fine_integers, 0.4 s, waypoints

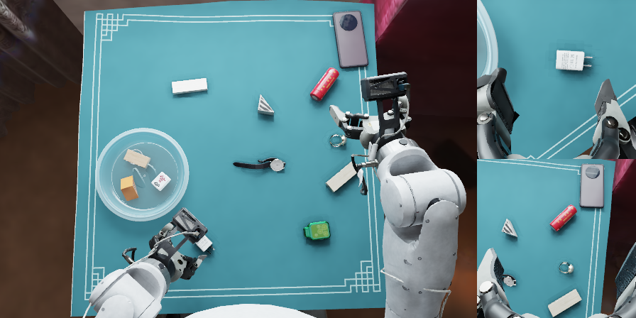R 456 -239 262, 80 13 -58, 15 -99 -1, 121. L 183 124 99, 35 -30 -89, -68 -73 -2, 86. Camera 237 11 992, 15 -1 -99, -2 -100 0
45551,-23873,26211,-27200,-1889,-13933,12060,18278,12405,9916,27032,-10653,6711,8553

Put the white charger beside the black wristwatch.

45551,-23873,26211,-27200,-1889,-13933,12060,15983,11359,7859,26766,-11413,5933,8469
